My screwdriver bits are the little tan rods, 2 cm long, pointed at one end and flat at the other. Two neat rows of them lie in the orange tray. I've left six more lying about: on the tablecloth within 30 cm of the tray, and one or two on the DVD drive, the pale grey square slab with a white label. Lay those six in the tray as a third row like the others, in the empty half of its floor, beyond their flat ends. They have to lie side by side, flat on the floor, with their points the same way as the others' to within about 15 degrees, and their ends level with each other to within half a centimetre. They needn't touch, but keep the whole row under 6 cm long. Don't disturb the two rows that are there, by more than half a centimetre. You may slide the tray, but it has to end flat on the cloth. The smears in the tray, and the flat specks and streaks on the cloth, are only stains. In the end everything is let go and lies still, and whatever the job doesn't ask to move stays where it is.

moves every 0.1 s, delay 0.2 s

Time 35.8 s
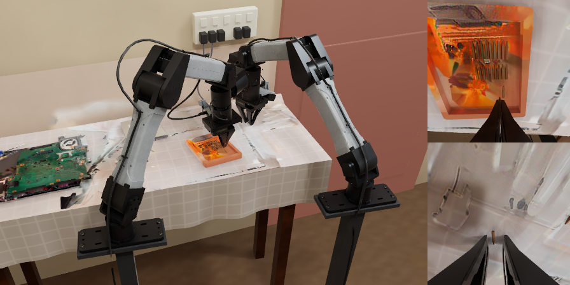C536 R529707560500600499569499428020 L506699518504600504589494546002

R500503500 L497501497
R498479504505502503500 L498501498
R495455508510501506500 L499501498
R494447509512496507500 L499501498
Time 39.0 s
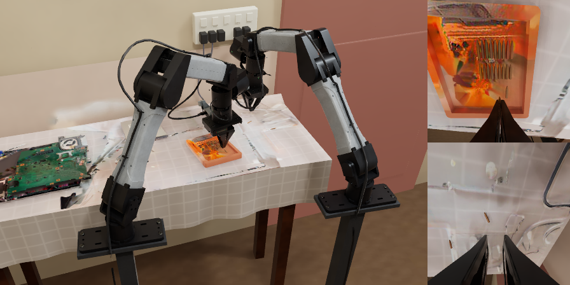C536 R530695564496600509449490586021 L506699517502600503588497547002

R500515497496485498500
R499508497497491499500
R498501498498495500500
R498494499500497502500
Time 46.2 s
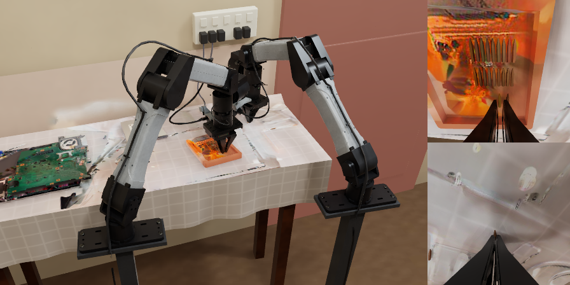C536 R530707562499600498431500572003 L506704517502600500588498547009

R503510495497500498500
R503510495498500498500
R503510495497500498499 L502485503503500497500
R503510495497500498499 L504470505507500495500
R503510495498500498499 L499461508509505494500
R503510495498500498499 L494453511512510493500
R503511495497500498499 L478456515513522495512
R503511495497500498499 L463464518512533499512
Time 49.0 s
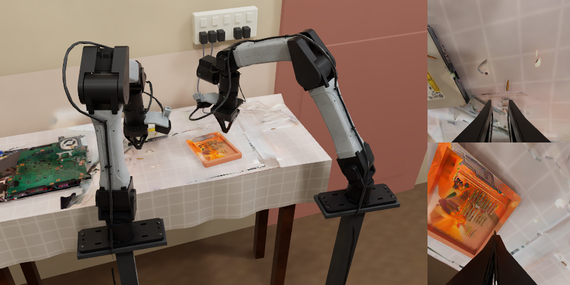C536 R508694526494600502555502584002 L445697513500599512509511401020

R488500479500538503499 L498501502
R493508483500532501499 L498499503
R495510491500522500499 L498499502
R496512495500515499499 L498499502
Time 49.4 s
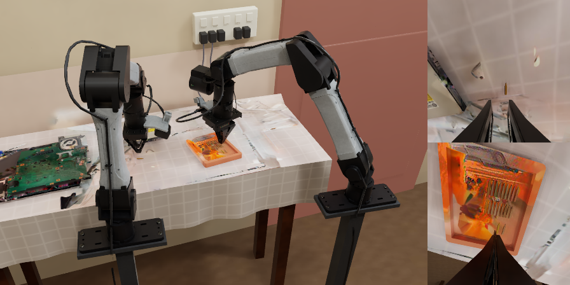C536 R505697516496600500582503558002 L445699513500600510505510401020

R495508499501509500499 L498499502
R495502500502505501499 L498499502
R494496501503503502499 L499499502
R494493501504502503499
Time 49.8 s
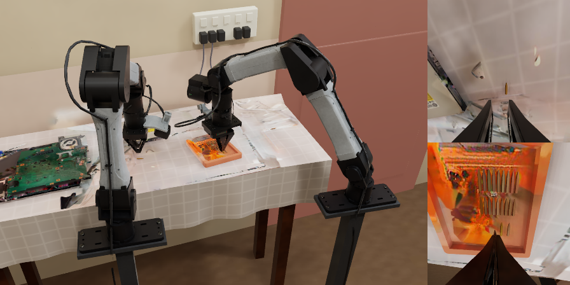C536 R506702515500600498588501548002 L444699513500600510505510401020

R494494501503501503499
R494493501503501503499
R494494501503501503499
R495493501503501503499
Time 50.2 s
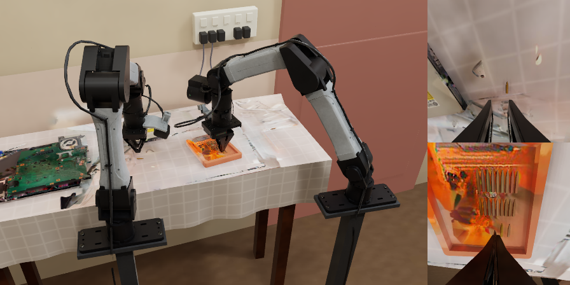C536 R505702515499600498588501547002 L444699513500599510505510401020

R495493501503501503499
R495494501503500503499
R495494501503500503499
R495494501503500503499
R495493501503500502499
R495493501503500502499
R496493501503501502499
R496493501503501502499
R496493501503501502499
R496493501503500502499
R496493501503500502499
R496493501503500502499
R496493502503500502499
R496493502503500502499
R497494502503501502499
R497494502503501502499
R497494502503501502499
R498493502503500502499
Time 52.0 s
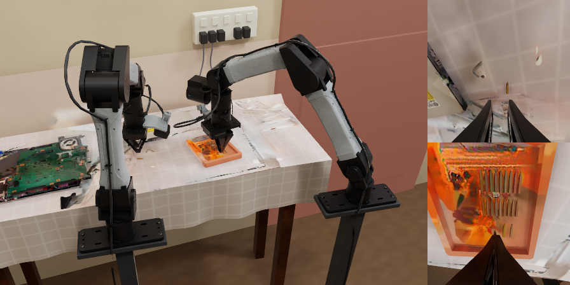C536 R505702514499600499588502547002 L444699513500599510505510401020

R498493502503500502499
R498493502
R498493502503500502499
R498492502502500502499
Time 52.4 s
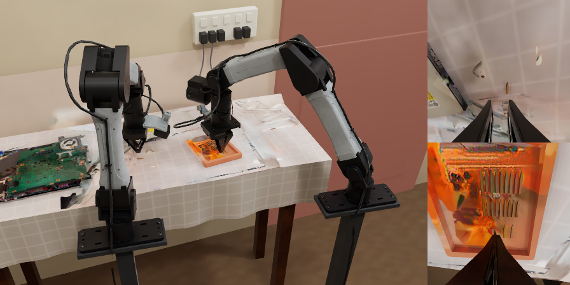C536 R505702514499600499588502547002 L444699513500599510505510401020

R500498502502500500499 L497508500498500502500
R501503501501500499499 L496516499496499503500
R501505501501500498499 L495519499495499503500
R501505501 L495521497493499503500
R501504501 L495519496493499503500
L495516496494499503500
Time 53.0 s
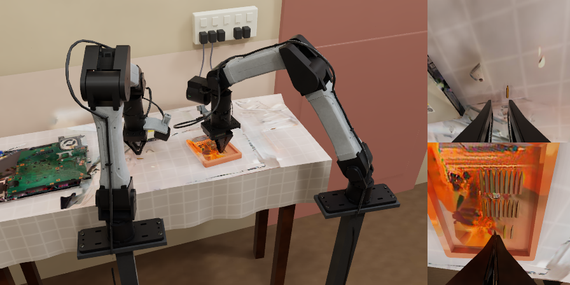C536 R505703514499600498588501547002 L444703513500600507505507400020

L495513497495499503500
L496511497496499503500
L496511497496499503500
L496512496496499503500
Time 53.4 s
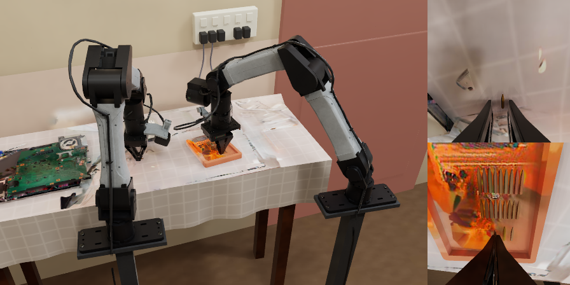C536 R505704514500600498588501547002 L444706512500600502505502400020

L496513496495499503500
L496513496495499503500
L496512496496499503500
L496512496496499503500
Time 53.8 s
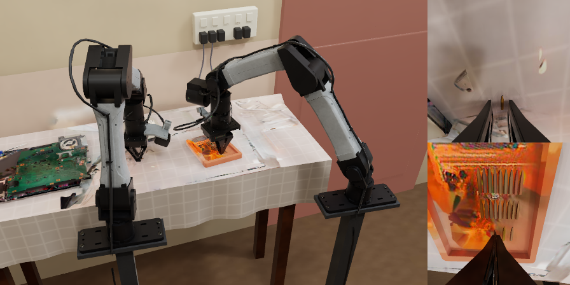C536 R505704514500600499588500547002 L444706512500600501505501400021

L496512496496499503500
L496512496496499503500
L496512496496499503500
L496512496496499503500
L496512496497499503500
R500500500500500500514 L496512496497499503491
R500500500500500500508 L496512496497499503491
R500500500500500500505 L496512496497499503489
L496512496497499503494
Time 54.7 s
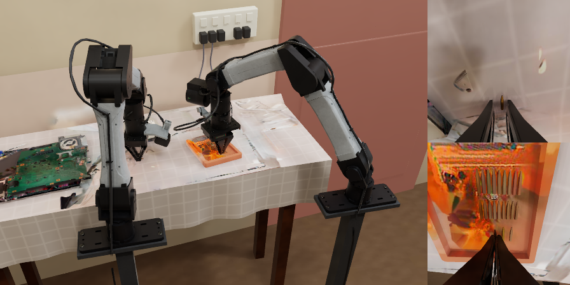C536 R505704514501600500588500547012 L444706512500600501505501400012

L496512496497499503500
L496512494496499503500
L496512494496499503500
L496512494496499503500
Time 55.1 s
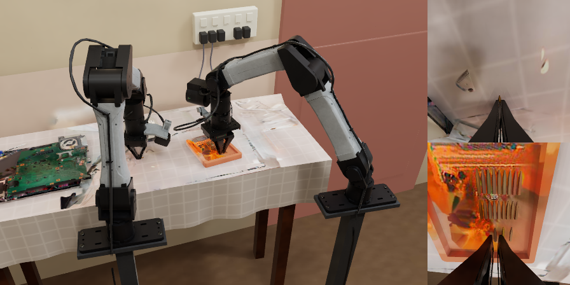C536 R505704514501600500588500547009 L444706512500600501505501400003

L496512494496499503496
L496511494496499503500
L496511494496499503500
L496512494496499503500
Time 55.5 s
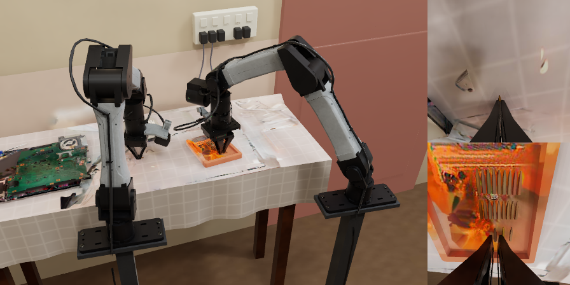C536 R505704514501600500588500547009 L444706512500600501505501400002

L496512494496499503500
R497485501502500504500 L496483504507499502499
R494470503504500508500 L496454513518499502499
R496461509506496510500 L501446516520494501499
R499453515507491511500 L506446516519489500499
R512457529509479509512 L519468513510477496499
R524466541509468506512 L530483512504467492499
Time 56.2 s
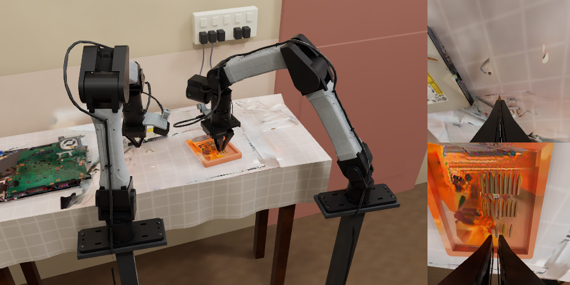C536 R504698515496600502587503549009 L444692517500598520509520402002

R536478548509460502507 L540491511500459489499
R541485548510455499500 L542496510497454488499
R541489543510451498500 L542502507494450487499
R540488540510449498500 L543505504493449487499
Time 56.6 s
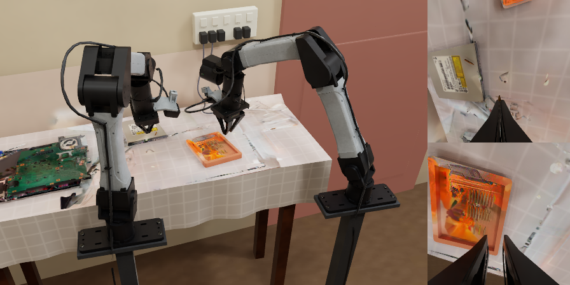C536 R514692529492599506570501571020 L455687521502597524539521410002

R540486538510448498500 L544504502493448488499
R542485537510448498500 L545503501493448488499
R543486534510448497500 L546502500493447489499
R543487531510449496500 L546503497493447489499
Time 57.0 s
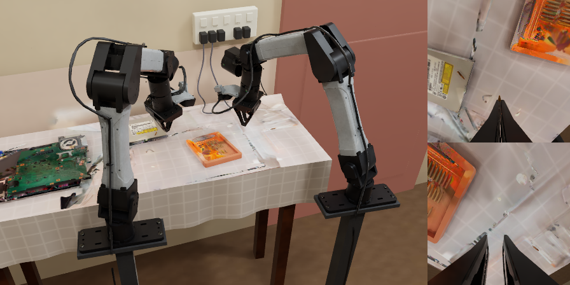C536 R528692542493599509532494594020 L469687523505598520576509436002

R540492525508452496500 L547504495492447490499
R537497521506456495500 L547504493492447490499
R530505514502463496500 L546504491492447491499
R524512509499469496500 L545505489492448492499
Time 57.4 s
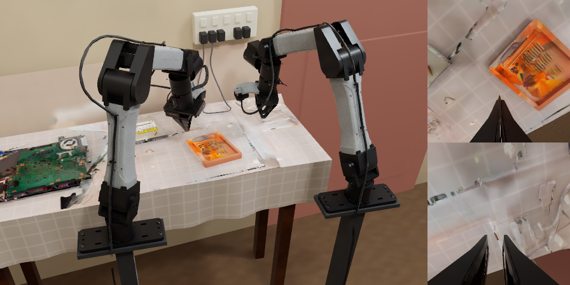C536 R542693551495599511490489599020 L484687522507598516597497477002

R515515503497478497500 L540511487491452495499
R509520498495484497500 L535517487490456498499
R505517496495490498500 L524527487489463502499
R504510496497494499500 L516533488488469504499
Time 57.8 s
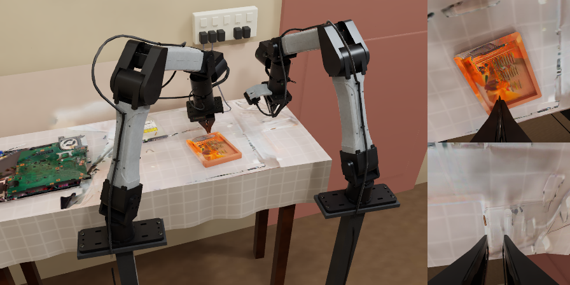C536 R548696554496599509467490594020 L498688519509599513597488520002

R502504497498497501500 L507532490490479506499
R502502497 L502527492492486506499
R502502497 L500516494496492505499
R502502497 L500509496498495504499
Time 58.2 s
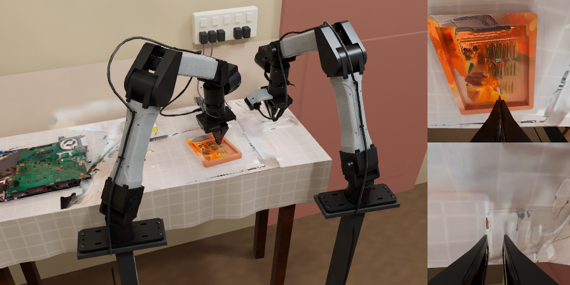C536 R548698554497600508463492593020 L502698516505600504590494543002

R502501497 L500505497499497504499
R502501497 L500505497499498504499
R502501497 L500505497499499504499
R502501497 L500505497499499504499
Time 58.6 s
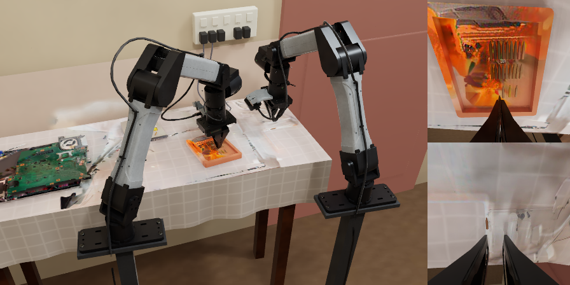C536 R548698554497600508463492593020 L502699516505600503588494546002

R502501497 L499505497499500504499
R502501497 L499505497499500504499
R502501497 L499505497499500504499
R500500498 L499506497499500504499
R499499499 L499505497499500504499
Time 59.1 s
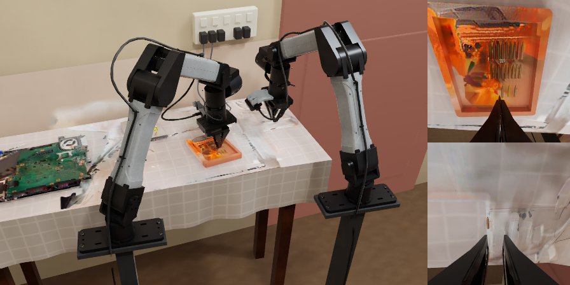C536 R549699553498600507463493593020 L502698516505600503588494547002

R498498499 L499505497499499504499
R498498499 L498505498499499504499
R498498499 L498505498499499503499
R498498499 L498505498500500503499
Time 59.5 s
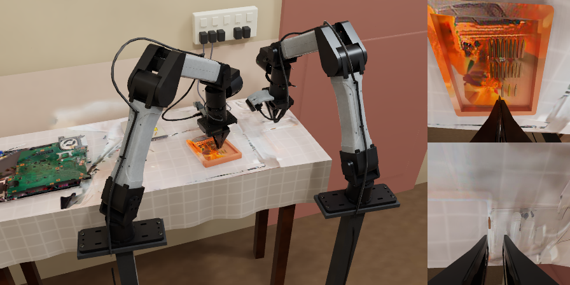C536 R549699553497600506463493593020 L503699516505600502588495547002

R498498499 L498504498500500503499
R499498499 L498505498500500503499
R499498500 L498505498500500503499
R500498500 L498505498500500503499
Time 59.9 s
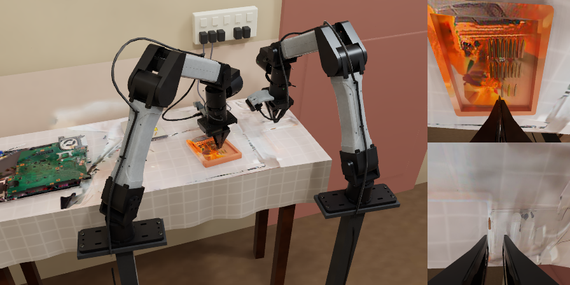C536 R549699553497600506463493593020 L503699516505600502588495547002

L498505498500500503499
R500498500 L498504498500500503499
R500498500 L498504498500499503499
R500498500 L497504499500499503499
R500498500 L497504499499499503499
L496504499499499503499
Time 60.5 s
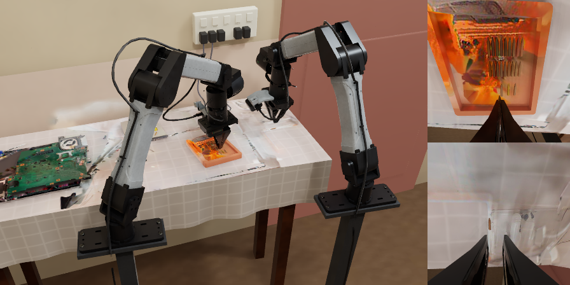C536 R549699553496600506463493592020 L503699515504600503588495546002

R501507499499501498500 L496510498498499503499
R502514499497502497500 L496514497497500504499
R503518499496503497500 L496516497496500504499
R503522497495503496500 L497513497497500503499
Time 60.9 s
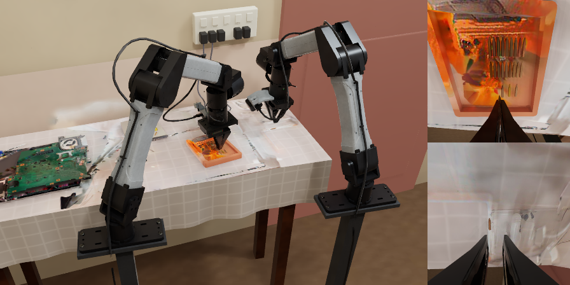C536 R549699553496600506463493593020 L503700515503600501588497547002

R503522497495502496500 L498507499
R503519498496502496500 L498502500
R503517498497502497500
R503516498497502497500
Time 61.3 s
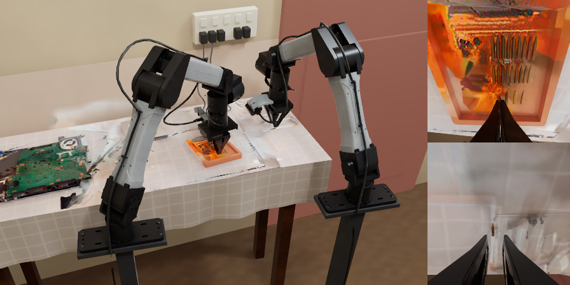C536 R550704552499600501463498593020 L502703514501600499588499547002

R503516498497502497500
R503517497496501496500
R503517497496501496500
R503513498497501497500
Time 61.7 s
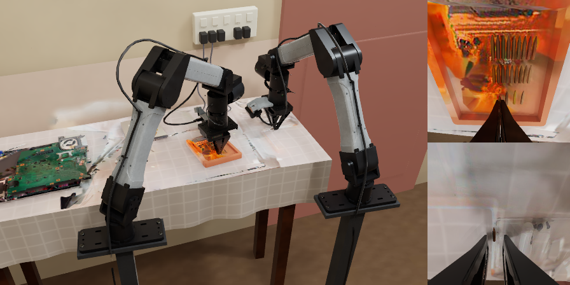C536 R550706552500600500463500593020 L502703514501600499588499547002

R503512498498501497500
R503512498498501497500
R503512498498501497500
R503512498498501497500
R503512498498501497500
R503512498498501497500
R503512498498501497500
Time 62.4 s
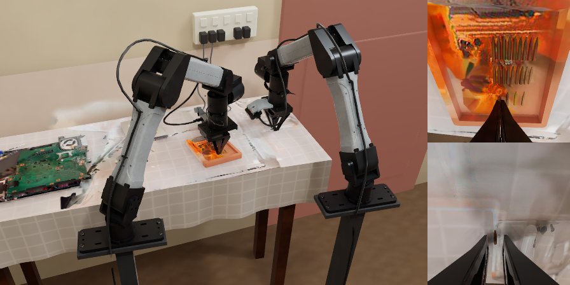C536 R550707551500600499463501593020 L502703515501600499588500547002

R503512498498501497491 L500499499500500500514
R503512498498501497491 L500499500500500500508
R503512498498501497489 L500499500500500500505
R503511498498501497494
R503511498498501497500
R503511498498501497500
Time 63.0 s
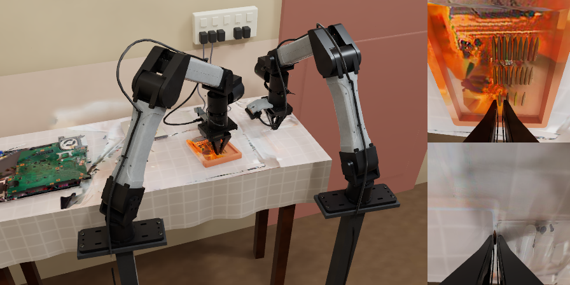C536 R550707552500600499463500593005 L502703515501600499588500547009

R503511498498501497500
R503512498498501497500
R503511498498501497496
R503511498498501497500
R503511498498501497500
